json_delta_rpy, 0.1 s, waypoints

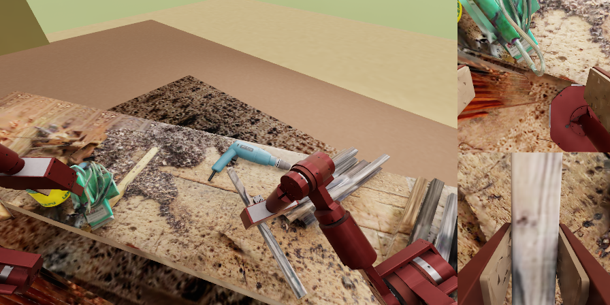R 458 -96 105, 25 13 -96, 41 -91 -1, 22. L 447 417 270, 28 0 -96, -1 -100 0, 74. Base. Camera 129 0 729, 70 0 -71, 0 -100 1

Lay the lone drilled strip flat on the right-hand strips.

{"right": {"position": {"x": 36.6, "y": -41.5, "z": 0.6}, "rotation": {"roll": 0.5, "pitch": -0.2, "yaw": -5.5}, "grip": 0.00}, "left": {"position": {"x": 0.1, "y": -1.0, "z": 0.0}, "rotation": {"roll": 0.1, "pitch": 0.1, "yaw": 0.0}}}
